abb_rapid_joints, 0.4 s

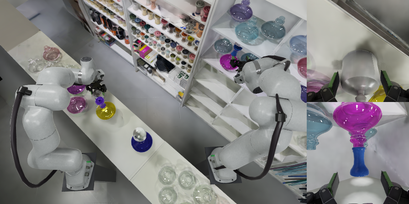R joints 31 -2 -47 -134 152 157 22, 616 -628 291, 93 -5 -38, 5 100 0, 88. L joints -4 30 -4 -117 3 132 -1, 525 393 29, -23 4 -97, -15 -99 0, 87. Camera -149 -26 1308, 41 -1 -91, -4 -100 -1
T_ROB_R: MoveAbsJ [31.5,-1.6,-46.6,-134.0,151.7,156.8,21.6], vmax, fine, tool0;
T_ROB_R: g_MoveTo 87.5;
T_ROB_L: MoveAbsJ [-4.4,29.5,-4.3,-117.1,2.9,132.5,-1.3], vmax, fine, tool0;
T_ROB_L: g_MoveTo 87.1;

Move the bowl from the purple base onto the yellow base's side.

T_ROB_L: MoveAbsJ [-4.1,23.2,-4.6,-117.7,2.2,127.2,-0.9], vmax, fine, tool0;
T_ROB_L: g_MoveTo 87.6;
